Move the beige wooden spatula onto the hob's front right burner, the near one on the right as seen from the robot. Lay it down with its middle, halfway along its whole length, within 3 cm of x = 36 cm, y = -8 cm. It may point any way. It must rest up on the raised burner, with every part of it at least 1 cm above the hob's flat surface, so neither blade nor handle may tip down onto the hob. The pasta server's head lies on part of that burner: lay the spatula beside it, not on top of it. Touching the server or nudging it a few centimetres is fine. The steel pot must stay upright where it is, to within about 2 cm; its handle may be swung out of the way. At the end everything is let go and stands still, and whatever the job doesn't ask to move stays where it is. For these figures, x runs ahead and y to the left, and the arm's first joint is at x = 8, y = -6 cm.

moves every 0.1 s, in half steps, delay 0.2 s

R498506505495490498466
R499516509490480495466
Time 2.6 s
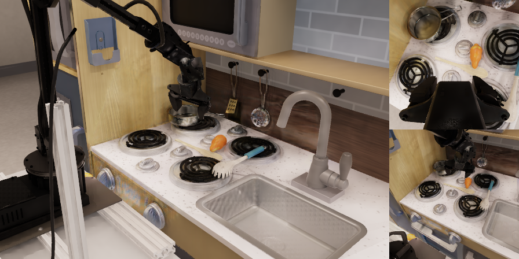C524 R496582458508587549410484542056

R495530521482458491480
R489542529475440490500
R486554537471428489500
R483558542466418487500
R482560545466418487500
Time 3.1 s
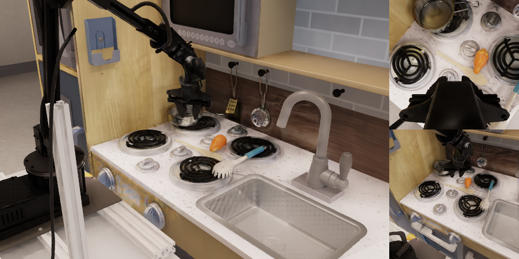C524 R495587461502592539401496514023

R480562545466418487500
R481558541466424489500
R482552538471432489500
R487540528478450493500
R490530519486466496500
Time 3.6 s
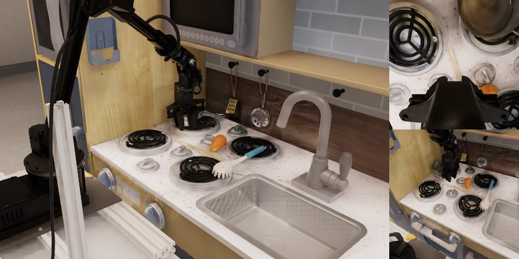C524 R493598471499599510415504448023

R494518508491482499500
R498514501494492500500
R500510500
R501508497
R501508497
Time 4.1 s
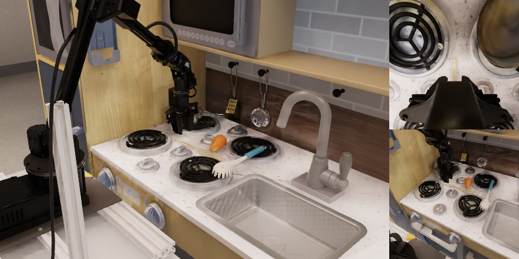C524 R491602475501600502427502432023

R502508499
R502504499
hold
hold
hold
R498510501
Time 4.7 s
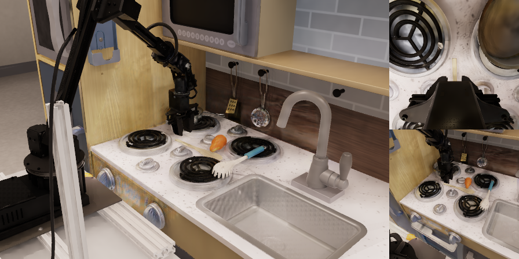C524 R491603475501600501428501431023

R496520501
R498524501
R498526501
R497526499
R497524499
R499518498
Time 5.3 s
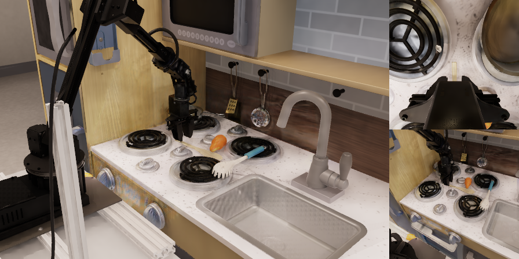C524 R491607475501600501428501431023

R500512500
R500508500500502500477
R500504500502502499477
R499504498501502502490
R499504498501502502494
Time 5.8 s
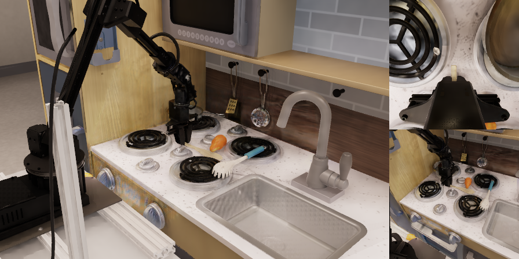C524 R491610476501600501428501430008

R499502498500502500494
R499504496500502500494
hold
hold
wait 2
R494492500
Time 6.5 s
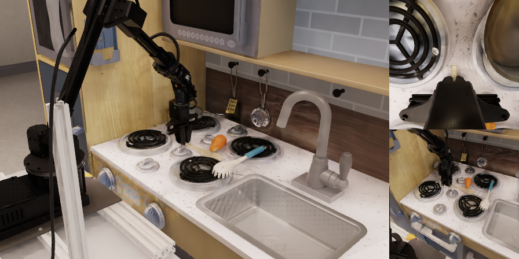C524 R491610476501600501428502430007

R487484498498506501494
R488468496497506499494
R492456490497504499494
R498450484499506498494
R501456474499508496494
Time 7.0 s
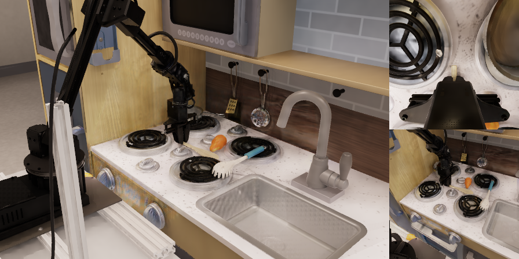C524 R489608475501600500426501433007

R497468461499510498494
R493474450502510499494
R494482441502512499494
R495486438504514499494
R497494437504512501494
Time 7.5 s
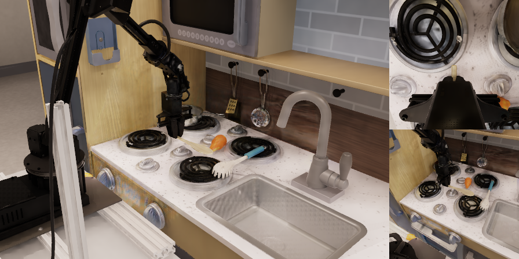C524 R487602466501600498423500436007

R499498437504512501494
R502504446502508499494
R505508456
R508510474
R507512489
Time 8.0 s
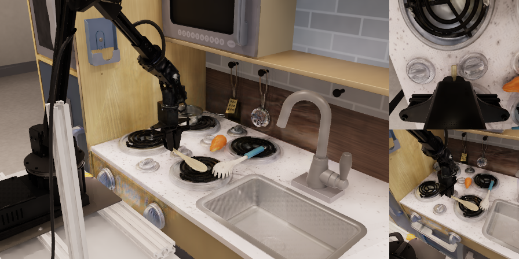C524 R485604452501600499418500442007

R505506496
R502500495
R501498496
R501498497
hold
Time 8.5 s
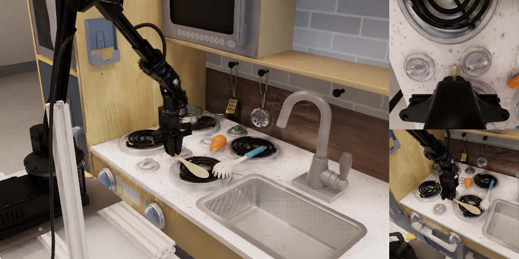C524 R486605450502600500418502443007

R504498499
R502498499
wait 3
R500498500503502501514
R500498500502500499514
R499500498500500500510
hold
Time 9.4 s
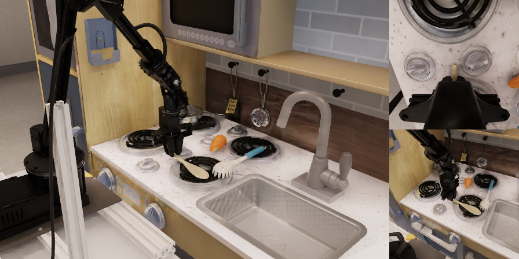C524 R486605450501600501418501443014

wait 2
R500484500
R500470500
R503442501
R503424503
R506428506
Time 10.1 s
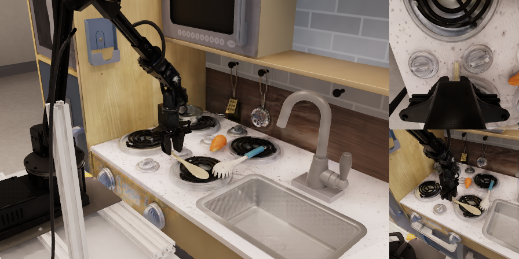C524 R485602449499600499418499443019

R506440506
R504466505
R506486504
R505494502
R503496503
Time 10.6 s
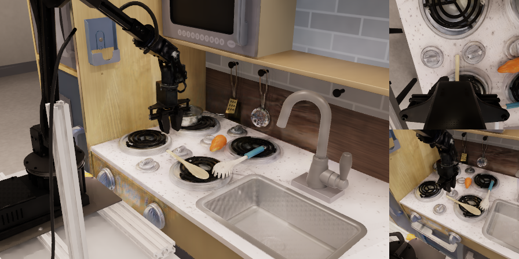C524 R485590449500600500418500443019

R503496501
R503494503
R503496501
hold
hold
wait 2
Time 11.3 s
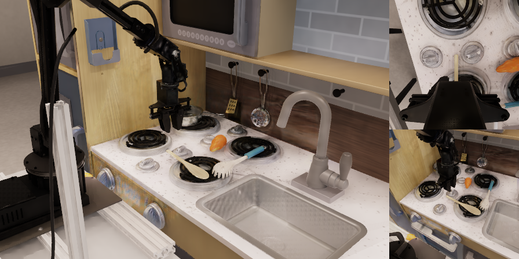C524 R485590449500600501418500443019

hold
hold
hold
hold
hold
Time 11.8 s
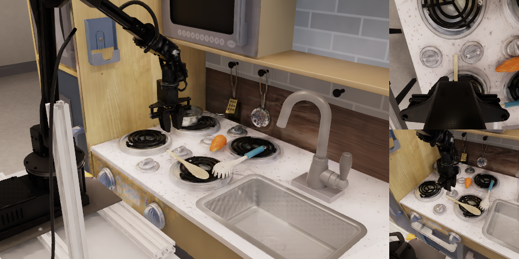C524 R486589449500600501418500443019

hold
hold
hold
hold
hold
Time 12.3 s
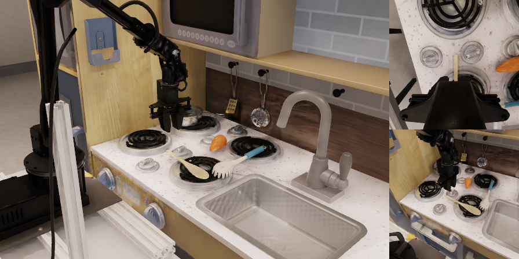C524 R486589449500600501418500443019

done
